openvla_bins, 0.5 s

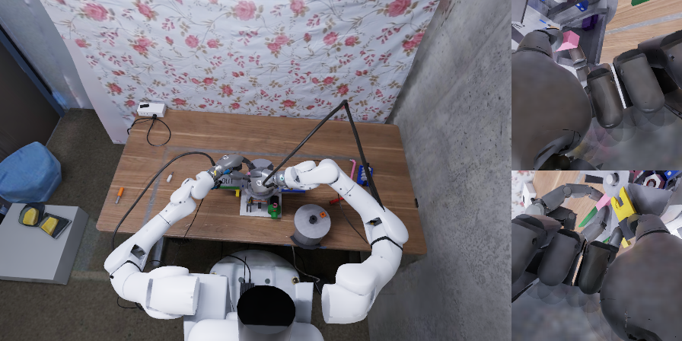R 21 51 1206, 3 -18 98, 100 6 -2, 10, tips -53 -154 225, -53 -172 227, -21 -142 134, -1 -145 130, 17 -145 120. L -21 14 1270, 49 48 73, 9 -86 50, 10, tips -71 157 212, -72 176 213, -35 150 115, -15 151 116, 7 157 113. Camera 1264, 2 -51 -86

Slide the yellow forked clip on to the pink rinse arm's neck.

128 126 134 128 128 128 0 128 128 128 128 128 128 128 128 128 128 128 128 128 128 128 128 128 128 128 128 128 0 128 128 128 128 128 128 128 128 128 128 128 128 128 128 128
